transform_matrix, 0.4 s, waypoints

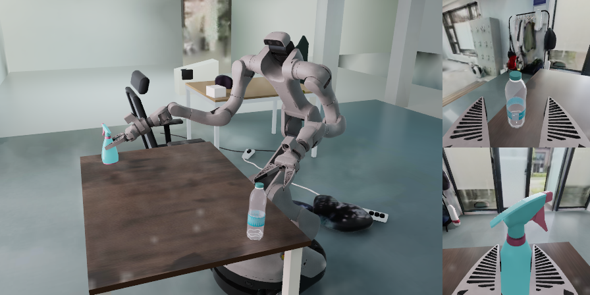R 693 -556 138, 81 -39 -43, -43 -90 1, 63. L 472 399 187, 93 19 -33, 19 -98 -3, 119. Base. Camera 1507 1318 838, -61 -71 -34, -76 65 0
right matrix: 0.392 -0.433 0.812 0.693 -0.183 -0.901 -0.392 -0.556 0.902 0.005 -0.433 0.138; gripper: 0.063
left matrix: 0.325 0.190 0.926 0.472 0.035 -0.981 0.189 0.399 0.945 -0.029 -0.326 0.187; gripper: 0.119
base: 0.000 0.000 0.000

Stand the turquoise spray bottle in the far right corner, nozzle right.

right matrix: 0.351 -0.596 0.722 0.688 -0.256 -0.803 -0.538 -0.661 0.901 0.004 -0.434 0.138; gripper: 0.054
left matrix: 0.324 0.191 0.927 0.472 0.036 -0.981 0.189 0.399 0.945 -0.028 -0.324 0.186; gripper: 0.120
